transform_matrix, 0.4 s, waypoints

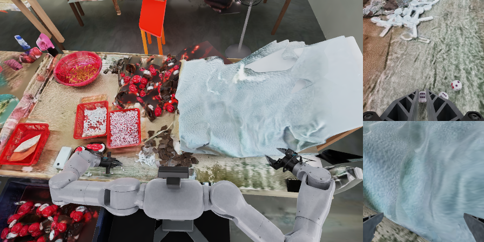R 255 -508 302, 72 38 -58, 48 -88 2, 78. L 252 389 14, 11 -69 -71, -99 -16 0, 7. Camera -102 -33 1264, 49 1 -87, 3 -100 0
right matrix: 0.505 0.483 0.715 0.255 0.293 -0.876 0.384 -0.508 0.812 0.016 -0.584 0.302; gripper: 0.078
left matrix: 0.116 -0.987 0.111 0.252 -0.703 -0.160 -0.693 0.389 0.702 0.002 -0.712 0.014; gripper: 0.007

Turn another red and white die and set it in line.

left matrix: -0.162 -0.966 0.203 0.242 -0.791 0.004 -0.611 0.388 0.590 -0.260 -0.765 0.036; gripper: 0.000
